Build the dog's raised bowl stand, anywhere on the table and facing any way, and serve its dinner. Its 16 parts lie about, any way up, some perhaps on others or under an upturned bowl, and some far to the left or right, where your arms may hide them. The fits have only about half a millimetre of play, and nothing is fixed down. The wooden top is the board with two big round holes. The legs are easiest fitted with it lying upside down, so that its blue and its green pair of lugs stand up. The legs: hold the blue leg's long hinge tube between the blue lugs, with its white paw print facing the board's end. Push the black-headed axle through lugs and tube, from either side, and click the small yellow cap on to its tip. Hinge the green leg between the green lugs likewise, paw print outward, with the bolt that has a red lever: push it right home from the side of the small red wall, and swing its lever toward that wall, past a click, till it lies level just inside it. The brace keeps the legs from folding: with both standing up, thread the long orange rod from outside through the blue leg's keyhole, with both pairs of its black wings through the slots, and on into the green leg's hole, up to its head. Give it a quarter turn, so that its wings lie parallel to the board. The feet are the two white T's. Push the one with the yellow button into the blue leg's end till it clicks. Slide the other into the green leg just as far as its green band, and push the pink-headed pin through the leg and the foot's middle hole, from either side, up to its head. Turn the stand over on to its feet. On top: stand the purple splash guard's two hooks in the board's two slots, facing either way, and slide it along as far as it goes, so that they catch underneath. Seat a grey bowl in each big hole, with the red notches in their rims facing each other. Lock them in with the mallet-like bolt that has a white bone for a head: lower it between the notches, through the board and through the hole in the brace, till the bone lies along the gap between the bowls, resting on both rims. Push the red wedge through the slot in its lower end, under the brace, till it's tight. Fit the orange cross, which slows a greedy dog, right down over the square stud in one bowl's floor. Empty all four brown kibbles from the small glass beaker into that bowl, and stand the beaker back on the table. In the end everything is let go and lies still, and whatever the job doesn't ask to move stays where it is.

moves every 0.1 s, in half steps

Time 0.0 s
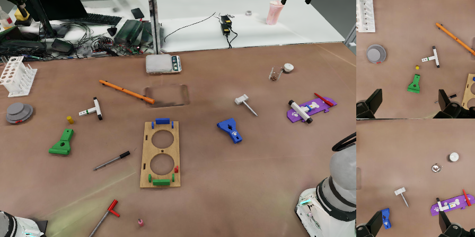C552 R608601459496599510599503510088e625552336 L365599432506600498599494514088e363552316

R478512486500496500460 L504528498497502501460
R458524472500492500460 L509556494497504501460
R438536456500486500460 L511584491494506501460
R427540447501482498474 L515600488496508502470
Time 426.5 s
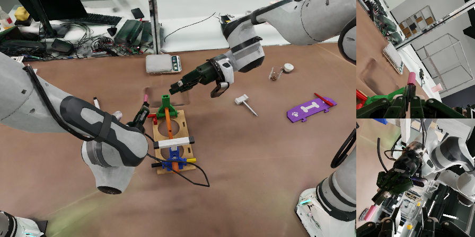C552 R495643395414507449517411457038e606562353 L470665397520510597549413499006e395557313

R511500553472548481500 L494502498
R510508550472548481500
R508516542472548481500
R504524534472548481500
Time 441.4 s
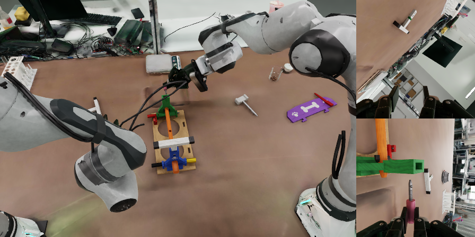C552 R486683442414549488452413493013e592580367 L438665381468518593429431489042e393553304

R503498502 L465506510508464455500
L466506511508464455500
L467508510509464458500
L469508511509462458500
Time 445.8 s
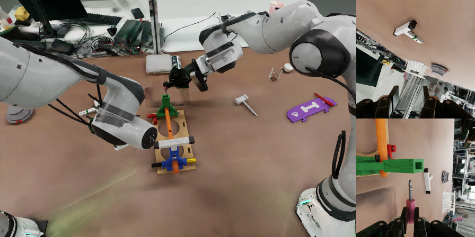C552 R487683442414549488451413493013e592580367 L417671394428537558457541420042e393557316

L497502498
L497502498
L497502498
L497502498
hold
L492502504508490491500
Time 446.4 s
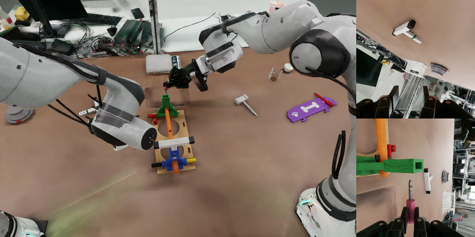C552 R487683442414549488451413493013e592580367 L416671393427537558457540419042e393557316

L488504511517480482500
L482508519525470473500
L482510524530464469500
L486514529532462466500
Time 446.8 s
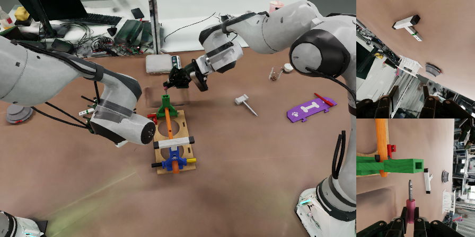C552 R487683442414549488451413493013e592580367 L412671394424539553471553420042e392557316

L489518531532460466500
L490522534532460466500
L491526535532460466500
L491532535531460468500
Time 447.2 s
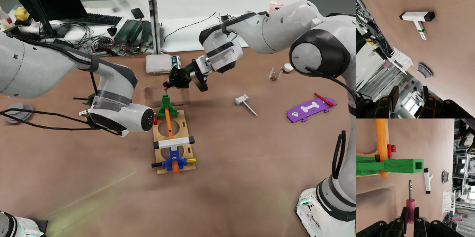C552 R487683442414549488451413493013e592580367 L409670397421542545494568427042e391557318

L493536536533458469500
L493538536532458470500
L495540537533458472500
L495540537533458472500
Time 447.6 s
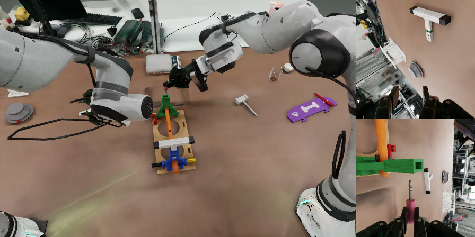C552 R487683442414549488451413493013e592580367 L406671400419546537517578440042e391558320

L495540537535456473500
L493538539534456474500
L495538540535456475500
L494538542534456477500
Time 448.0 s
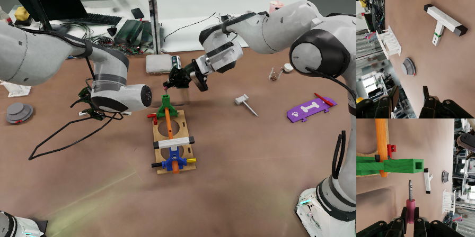C552 R487683442414549488451413493013e592580367 L403673403418550530536584459042e391559323

L493540539534456477500
L492540541534456477500
L492540541536456478500
L491540542537454481500
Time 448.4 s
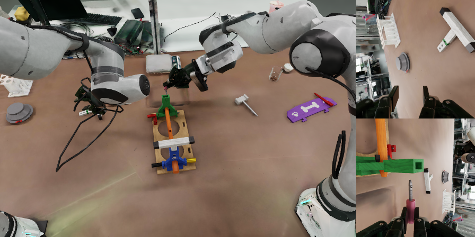C552 R487683442414549488451413493013e592580367 L400674407418553522551584482042e391561326

L491540542537454481500
L493540543535454483500
L493540543535454483500
L493540543534452484500
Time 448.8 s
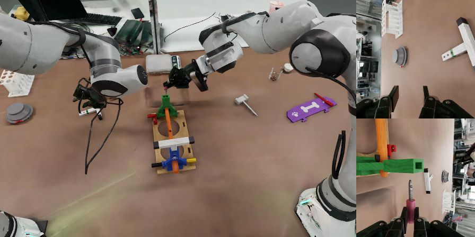C552 R487683442414549488451413493013e592580367 L398676410419557515558581508042e391563330

L492542545536452485500
L494542546536452485500
L492542548535452487500
L492542548535452487500
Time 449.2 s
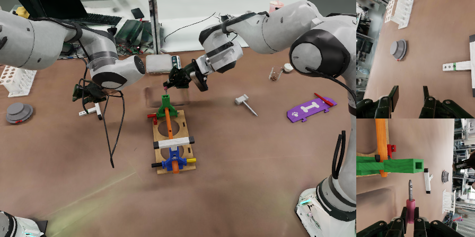C552 R487683442414549488451413493013e592580367 L396677415421560507559573534042e391566333

L492544548535452490500
L494544549535450490500
L496544550535450490500
L497544551534450492500
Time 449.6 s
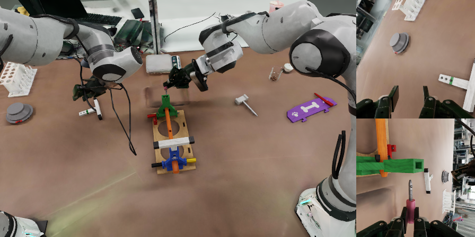C552 R487683442414549488451413493013e592580367 L395679419423564501552562559042e392569337

L498544554535450494500
L501546553535450494500
L504546553534450496500
L510544550533448498500
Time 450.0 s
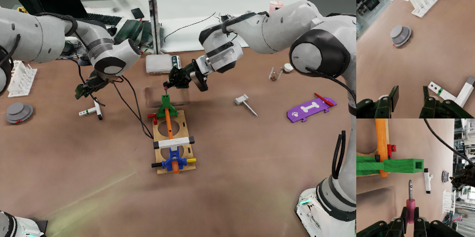C552 R487683442414549488451413493013e592580367 L395681425427568495540548578042e392573341

L515542550533448498500
L521540545532446499500
L527538542531446501500
L532536538529446503500
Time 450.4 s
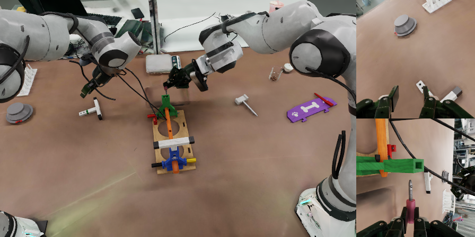C552 R487683442414549488451413493013e592580367 L398683430431571490521533592042e394578346

L537534534529446503500
L541536532528446504500
L542536530528446504500
L541540532529446507500
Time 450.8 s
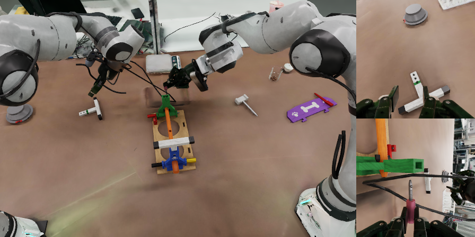C552 R487683442414549488451413493013e592580367 L404684432435574484501521598042e397584349

L541544532529446507500
L528558526528444509500
L515568522526446508500
L502564516519458508500
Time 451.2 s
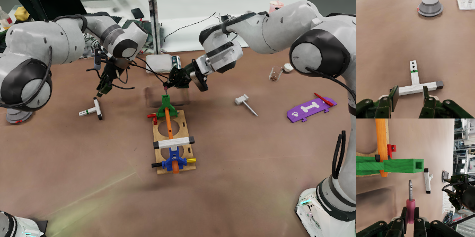C552 R487683442414549488451413493013e592580367 L410688435439577479474506596042e400593353

L487558508510472507500
L481550504506482506500
L478546500504486505500
L477544499502488504500
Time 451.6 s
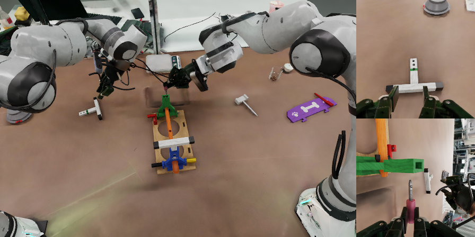C552 R487683442414549488451413493013e592580367 L410691436440576478468502595042e400596354

L477548499502490504500
L473550497502490504500
L472554496502490504500
L474550495502490501500
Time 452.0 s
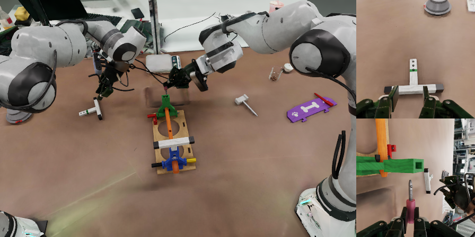C552 R487683442414549488451413493013e592580367 L408693435439576477467502594042e400596354

L478546497502490501500
L481540497502492501500
L482536498501492503500
L485534497501492503500
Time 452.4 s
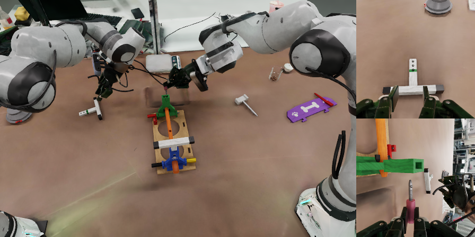C552 R487683442414549488451413493013e592580367 L407694435440576477467502594042e400596355

L485534497501492503500
L487532498501494503500
L491526499
L497514501
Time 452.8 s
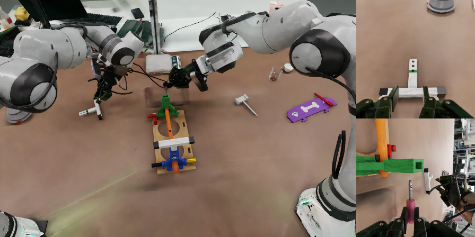C552 R487683442414549488451413493013e592580367 L406698435439576475464501593042e399598355

hold
L503494502
L505492503
L503492502
L503492502
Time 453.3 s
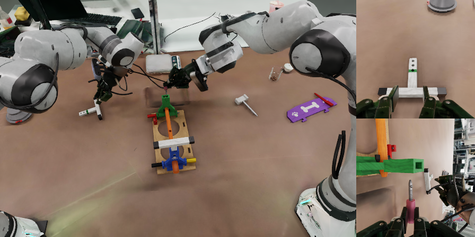C552 R487683442414549488451413493013e592580367 L405699435439576475463501593042e399598356

L503492502
L503494499
L501494498
L499496497
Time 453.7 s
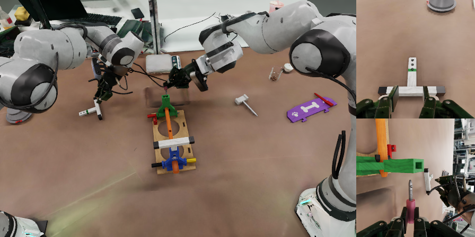C552 R487683442414549488451413493013e592580367 L406698435440576476464501593042e399598356

hold
hold
L498498496
L498498496
L498498496
L498498496
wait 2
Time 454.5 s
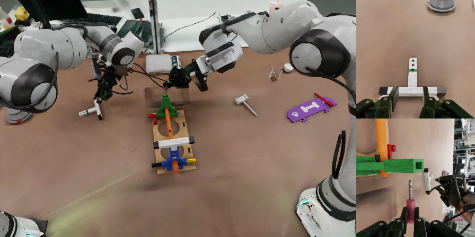C552 R487683442414549488451413493013e592580367 L406698435440576475464501593042e399598356

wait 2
L483518493
L467536488
L453550484
L448556485
L450548489
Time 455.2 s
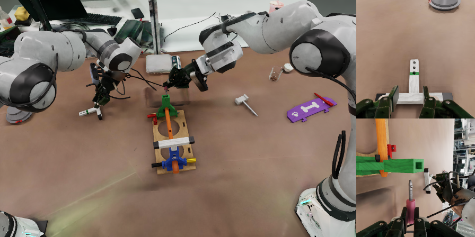C552 R487683442414549488451413493013e592580367 L401704432439575474464503593042e398597356

L458538491506500499500
L467528495507500500500
L473522497507500500500
L478516500507502500500
